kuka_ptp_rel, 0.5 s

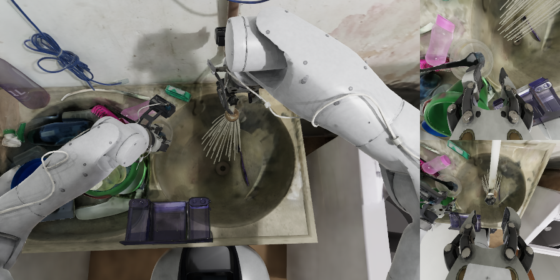R joints 29 -73 -13 -68 20 46 80, 528 -75 304, 19 5 -98, 8 -100 -3, 59. L joints 20 -47 -17 -98 19 16 -66, 476 141 112, 31 -21 -93, -57 -82 0, 34. Camera 239 -2 854, 30 -1 -96, -3 -100 0

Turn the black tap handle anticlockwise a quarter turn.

R: PTP_REL {A1 -3.48, A2 -0.32, A3 0.00, A4 0.41, A5 1.23, A6 5.74, A7 -3.84}
R: GRIP(59.7)
L: GRIP(34.2)
